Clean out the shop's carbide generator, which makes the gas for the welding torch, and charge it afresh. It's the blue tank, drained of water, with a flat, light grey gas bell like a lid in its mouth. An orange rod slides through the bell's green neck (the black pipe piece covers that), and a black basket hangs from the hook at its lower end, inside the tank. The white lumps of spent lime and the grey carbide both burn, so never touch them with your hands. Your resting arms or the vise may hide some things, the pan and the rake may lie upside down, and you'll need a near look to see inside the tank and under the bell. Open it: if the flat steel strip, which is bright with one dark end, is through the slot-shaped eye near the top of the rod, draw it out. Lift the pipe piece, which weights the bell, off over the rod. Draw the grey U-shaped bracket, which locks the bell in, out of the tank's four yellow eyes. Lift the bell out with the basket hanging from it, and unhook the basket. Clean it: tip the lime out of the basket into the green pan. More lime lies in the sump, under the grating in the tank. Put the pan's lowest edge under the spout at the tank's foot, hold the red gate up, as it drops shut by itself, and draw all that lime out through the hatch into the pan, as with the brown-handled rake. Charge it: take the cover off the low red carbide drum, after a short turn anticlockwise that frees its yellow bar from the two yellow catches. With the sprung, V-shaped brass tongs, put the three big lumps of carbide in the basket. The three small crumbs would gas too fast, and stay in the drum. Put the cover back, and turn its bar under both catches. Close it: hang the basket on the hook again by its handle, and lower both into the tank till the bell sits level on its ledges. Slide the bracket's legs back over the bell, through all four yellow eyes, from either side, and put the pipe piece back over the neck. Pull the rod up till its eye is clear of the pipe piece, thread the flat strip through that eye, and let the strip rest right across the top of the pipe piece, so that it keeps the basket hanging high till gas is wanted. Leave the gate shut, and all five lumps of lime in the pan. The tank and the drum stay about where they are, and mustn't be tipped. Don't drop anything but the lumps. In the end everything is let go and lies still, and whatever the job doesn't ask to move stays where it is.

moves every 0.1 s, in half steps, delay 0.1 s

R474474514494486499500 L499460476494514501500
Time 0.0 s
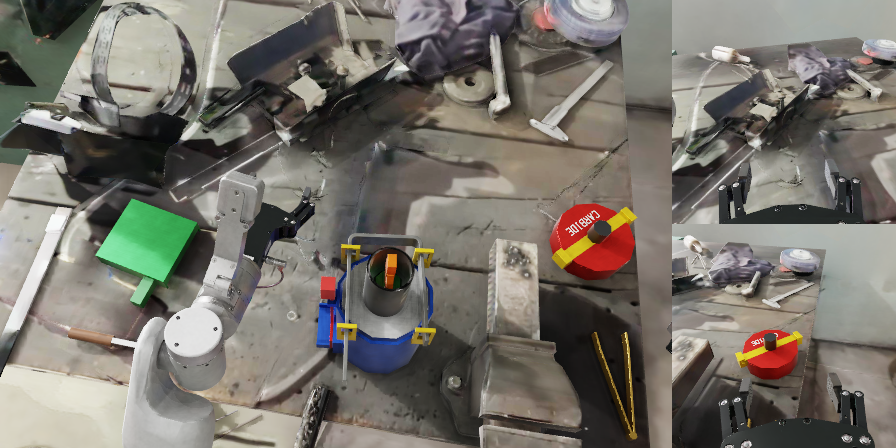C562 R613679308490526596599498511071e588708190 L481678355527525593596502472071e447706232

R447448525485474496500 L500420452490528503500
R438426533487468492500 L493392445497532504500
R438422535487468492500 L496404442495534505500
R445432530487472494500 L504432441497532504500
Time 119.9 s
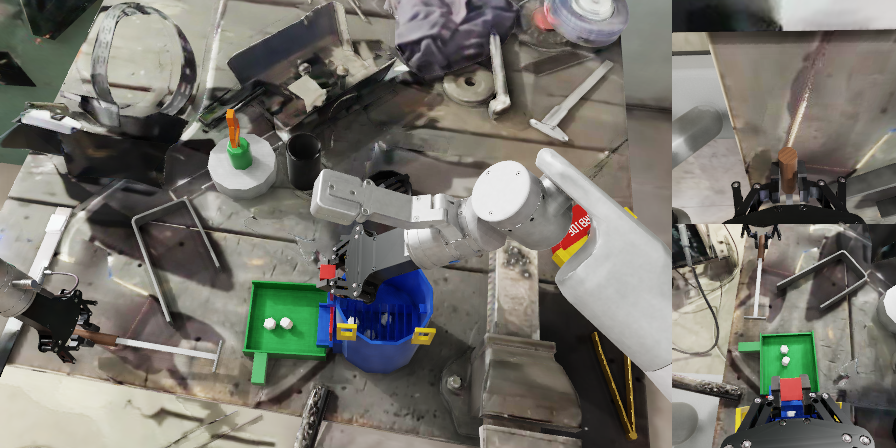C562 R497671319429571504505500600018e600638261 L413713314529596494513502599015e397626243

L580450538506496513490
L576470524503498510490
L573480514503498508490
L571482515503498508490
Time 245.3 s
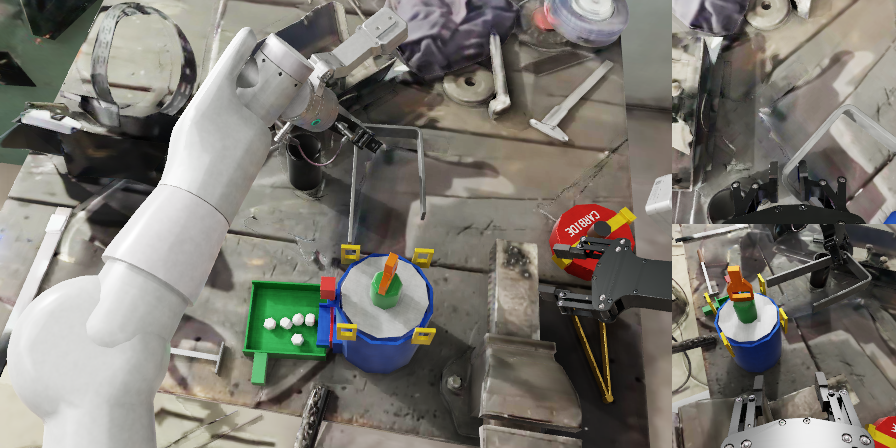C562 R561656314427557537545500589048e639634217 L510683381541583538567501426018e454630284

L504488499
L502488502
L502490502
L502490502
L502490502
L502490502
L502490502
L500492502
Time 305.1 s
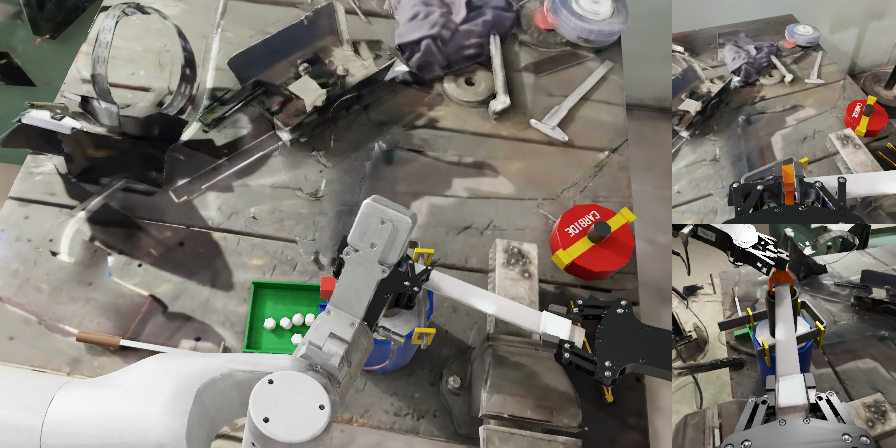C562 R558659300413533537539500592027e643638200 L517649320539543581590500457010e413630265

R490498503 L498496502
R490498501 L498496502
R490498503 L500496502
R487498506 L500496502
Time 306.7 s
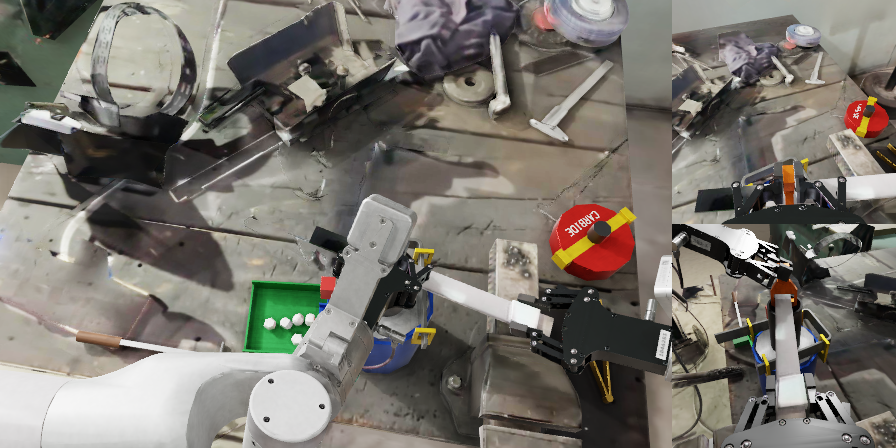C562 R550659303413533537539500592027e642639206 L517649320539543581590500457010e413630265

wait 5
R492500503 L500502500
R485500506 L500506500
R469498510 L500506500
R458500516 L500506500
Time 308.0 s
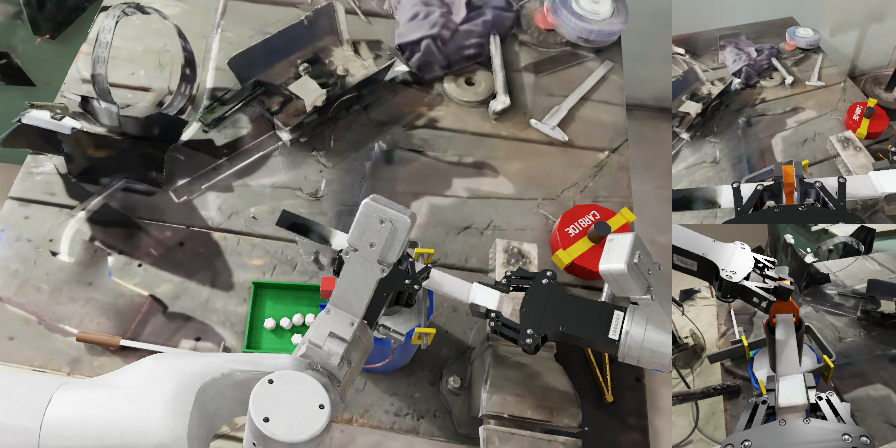C562 R539658309413533538540500592027e640639216 L517649320539542582590500457010e413628264

R467500510
R475500507
R475500509 Le499480496
R475500509e489514524 Le499478494
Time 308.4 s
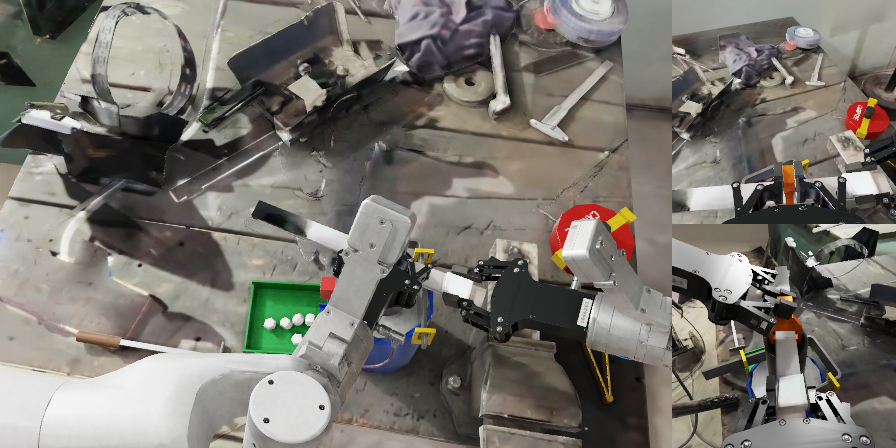C562 R532658311413533537540500592027e638640222 L517649320539542582590500457010e413627264

R479498507e491514519
R485502506
R492508501 L500508498
R498510500 L500514498
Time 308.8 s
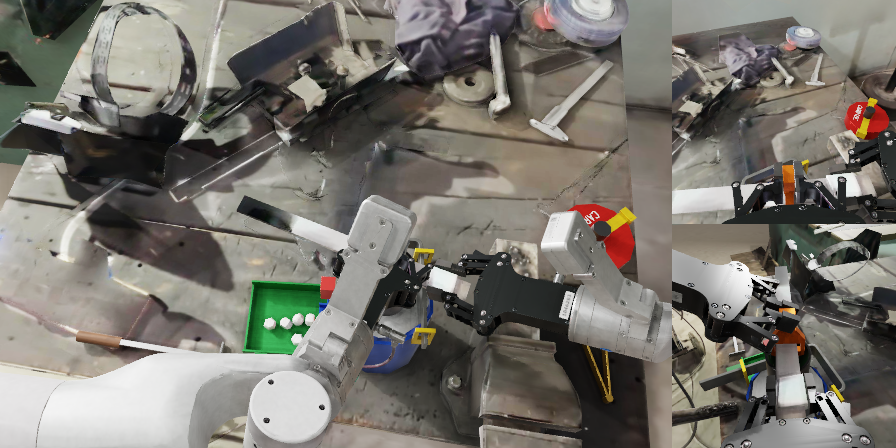C562 R528658313413533537539500592027e636642225 L517649320539542582590500457010e412624264

R500508500 L498514498
R500508500 L498516498e500488498
R500510500 L500520498e502486498
R500510500 L500514498
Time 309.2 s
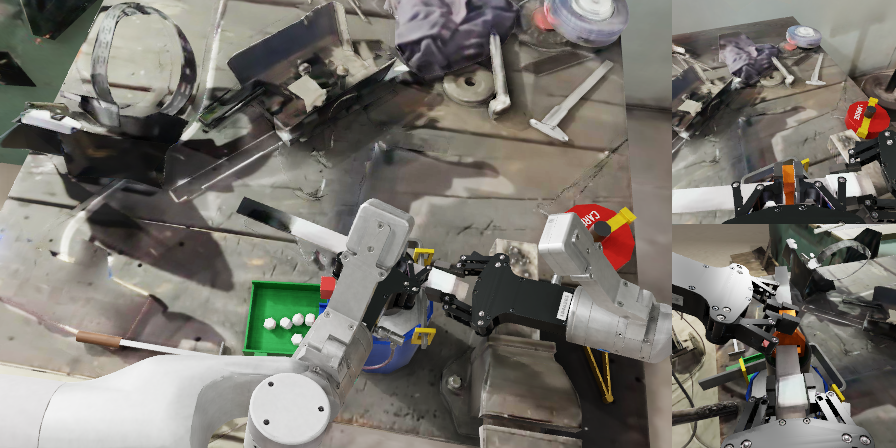C562 R528659313413533537539500592027e636642225 L517651320539542582590499457010e412624263

R500506500 L500510498
L500508498
L500508498
L500506498
L500506498
L500504498
L500504498
L500506498
L500504498
L500504498
L500504498
L500504500
L500504500
L500504498
L500504498
L500504500
L500504500
L500504498
L500504498
L500504500
L500504500
L500504498
L500504498
L500504500
L500504500
R500502498 L500506498
L500510498
L500508500
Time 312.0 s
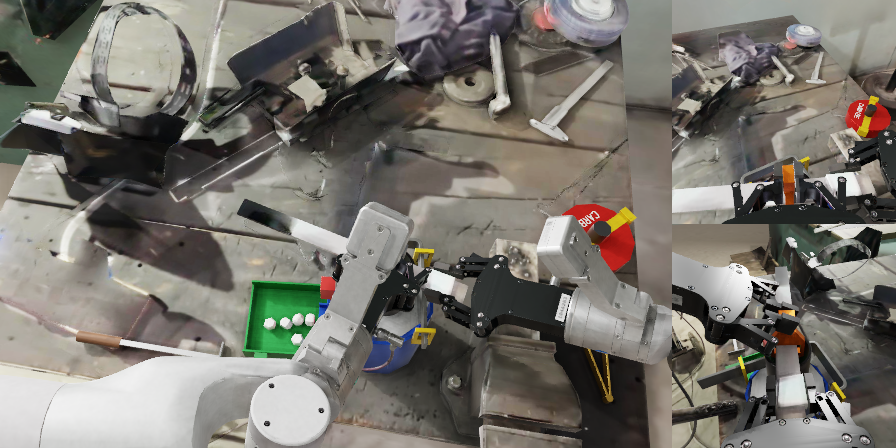C562 R528660313413533537539500592027e636642225 L517652320539542582590500457010e412623263

L500506500
R500502500500500500522 L500506500500500500530
R500502500500500500522 L500506500500500500530
R500502500498500500520 L500508498498500502523
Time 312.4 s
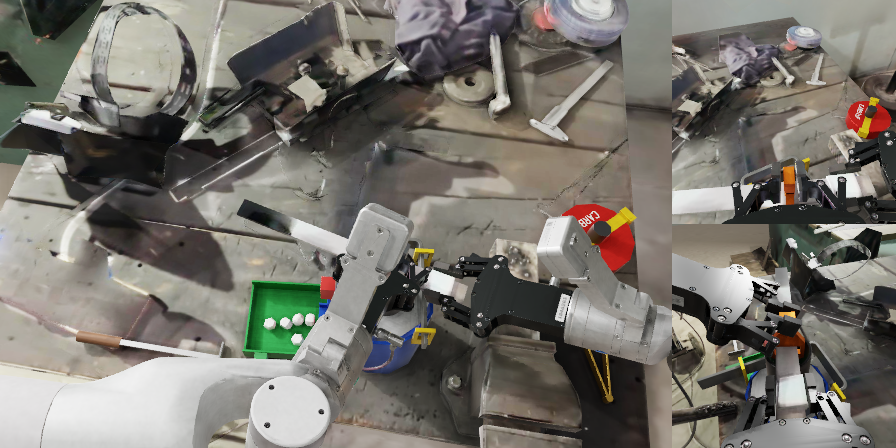C562 R528660313413533537539500592036e636642225 L517652320539541582590500457023e412623263

R500502500498500500505 L500508498496500503506
L500508498
hold
hold
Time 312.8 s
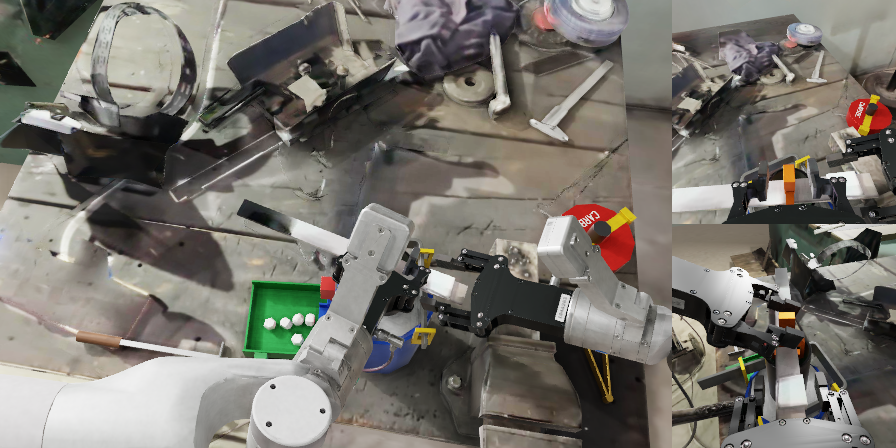C562 R528660313413532537539500592048e636642225 L517653320539542582590500457037e412623263

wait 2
R519484491 L500478500
R536466483 L500452500
R556458480 L482446504504508497500
R564464477 L465464507504516497500
R556474482 L455478508500514500500
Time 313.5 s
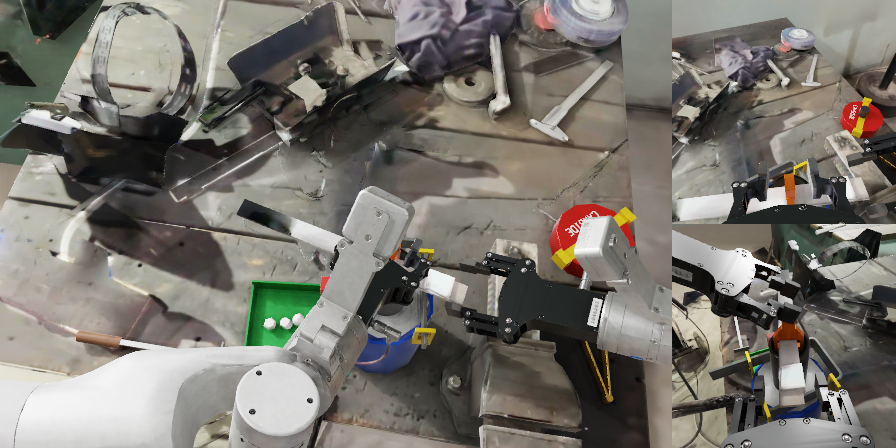C562 R536655309413533536538501592048e639640219 L515646320543543580588500453037e409622259

R556476480 L455486508500516500500
R561474476 L449488511502518498500
R564474477 L445494511500516498500
R537484489 L443496512498518500500
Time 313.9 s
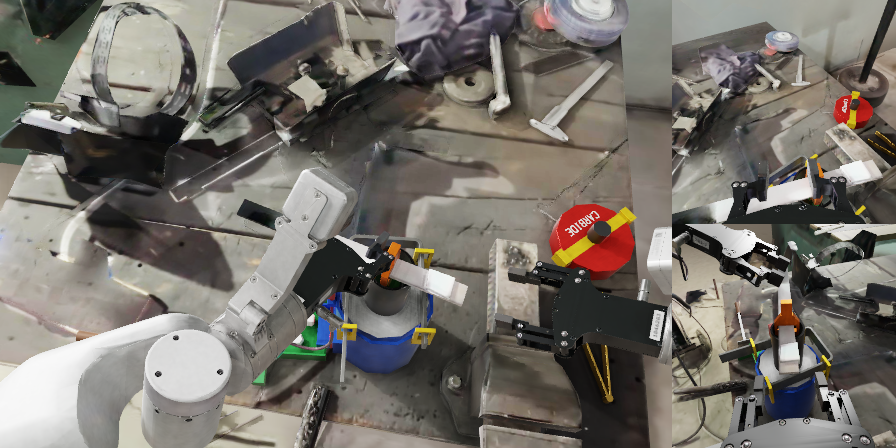C562 R547650304413533536538501592048e641639210 L507643321554542573580500441037e398627246

R514494500 L443496512498520500500
L447496513500516498500
L469498508500506498500
L475500505498506500500
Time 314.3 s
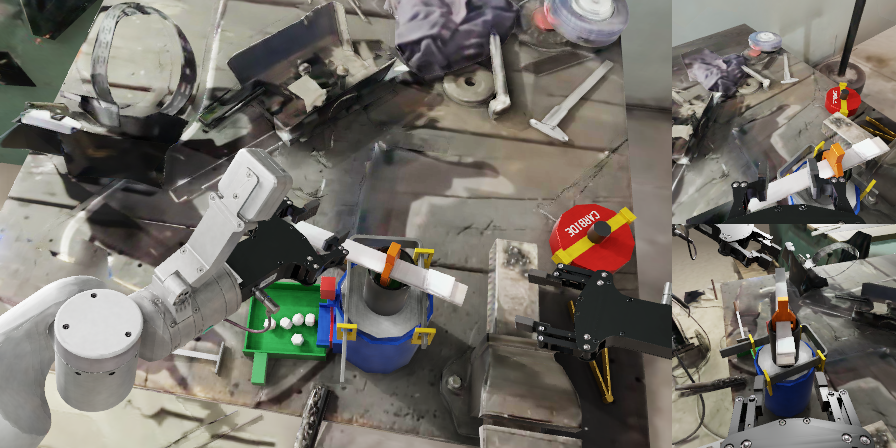C562 R550649304413533537539501592048e642638207 L498642323563542565572500430037e393632235

L476500503498510500500
L473498508500508498500
L478500505500506500500
L482502504498504500500
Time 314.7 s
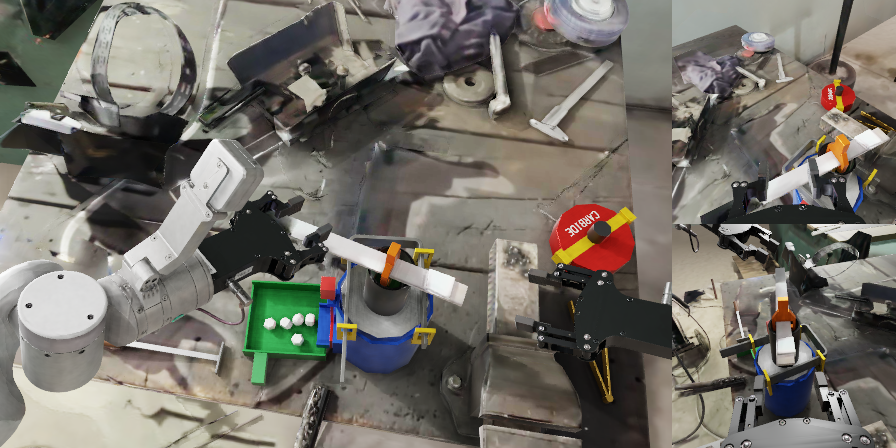C562 R550649304413533537539501592048e642638207 L494641323567542561567500426037e392633232

L484500504500504500500
L484500504500506500500
L484502502
L486502504498502500500
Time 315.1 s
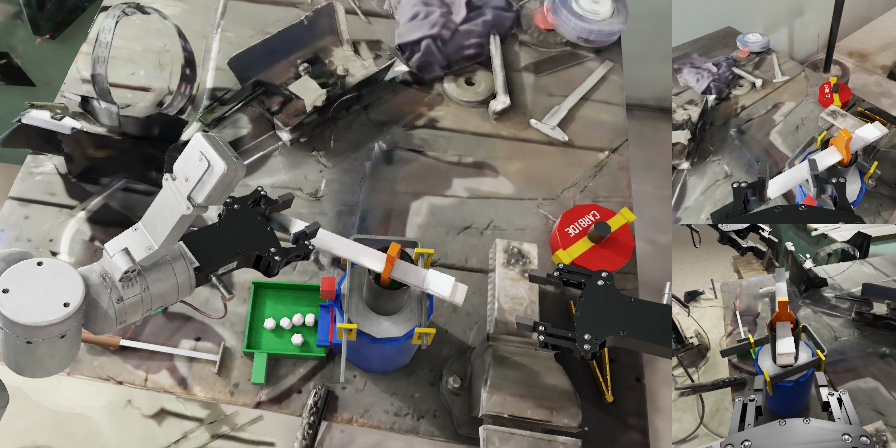C562 R550649304413533537539501592048e642638207 L491640324570542558564500423037e392634231

L492504501
L496502501
hold
hold
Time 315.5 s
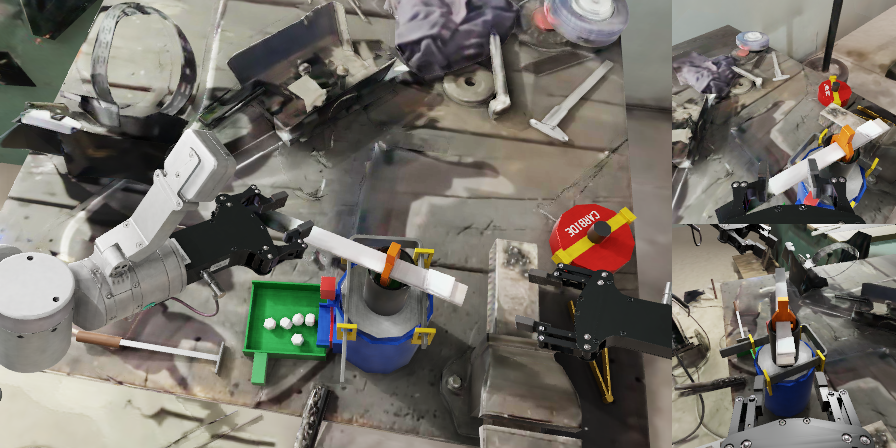C562 R550649304413533537539501592048e642638207 L489641324570542557563500422037e391634231

hold
hold
hold
hold
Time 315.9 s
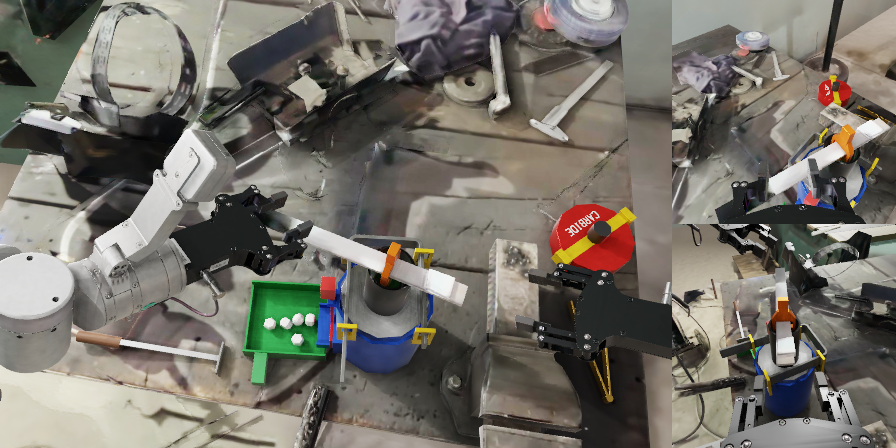C562 R550649304413533537539501592048e642638207 L489641324570542557563500423037e391634231

hold
hold
hold
hold
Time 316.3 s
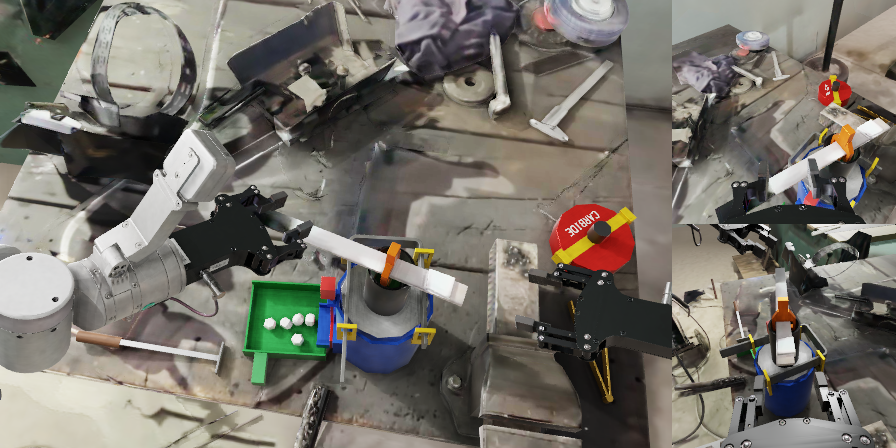C562 R550649304413533537539501592048e642638207 L489641324570543557563500423037e391634230

hold
hold
hold
hold
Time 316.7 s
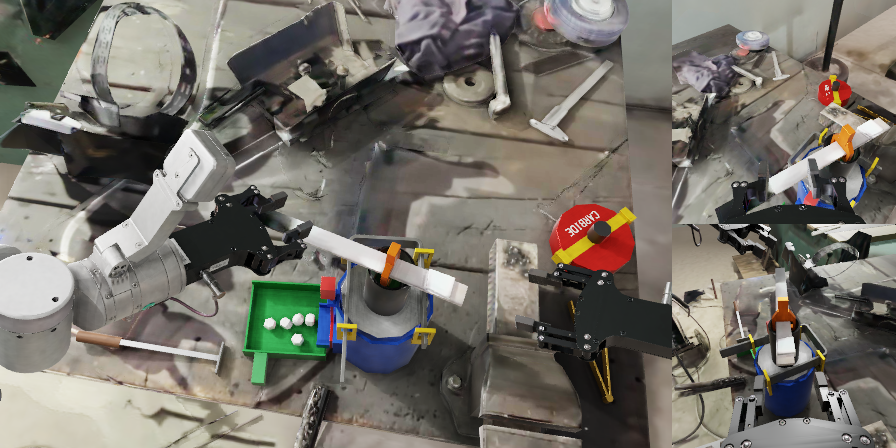C562 R550649304413533537539501592048e642638207 L489641324570543557563500423037e391634230

done
